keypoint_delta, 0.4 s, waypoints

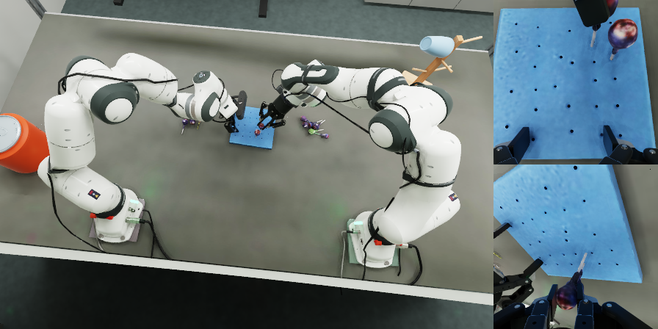R 85 1120 588, -61 72 -34, 75 37 -55, 25. L -21 1188 634, 37 93 -5, -14 0 -99, 85. Camera 1206, 2 94 34, 100 -2 0

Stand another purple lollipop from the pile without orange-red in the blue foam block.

R508486496520510484482491512 L498500501500500501500500501
